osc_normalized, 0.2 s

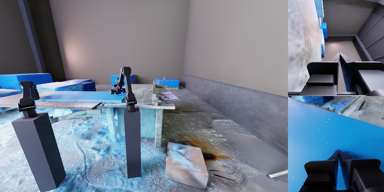R 453 -226 41, 69 27 -67, 37 -93 0, 0. L 550 784 107, 77 60 21, -16 -13 98, 0. Camera -842 -387 378, 95 -14 -28, -15 -99 0

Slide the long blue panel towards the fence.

[-0.008, -0.023, -0.005, 0.006, -0.007, -0.002, 1.00, -0.002, -0.021, -0.009, -0.009, 0.016, -0.004, 1.00]
